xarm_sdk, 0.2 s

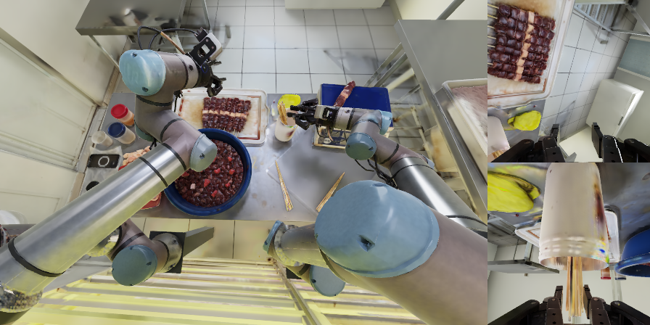R 583 -222 208, 39 84 -38, -91 41 -4, 29. L 622 56 368, 69 -34 -64, 73 26 64, 44. Camera 166 -49 812, 30 3 -95, 4 -100 -2
right.set_servo_cartesian([583.2, -221.8, 207.9, -174.5, 67.5, -109.2])
right.set_gripper_position(284)
left.set_servo_cartesian([621.7, 55.9, 368.1, 135.3, 25.2, 87.0])
left.set_gripper_position(429)

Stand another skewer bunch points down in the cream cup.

right.set_servo_cartesian([567.8, -255.0, 256.8, -174.2, 67.4, -108.9])
right.set_gripper_position(430)
left.set_servo_cartesian([621.5, 55.9, 367.9, 135.3, 25.2, 87.0])
left.set_gripper_position(422)
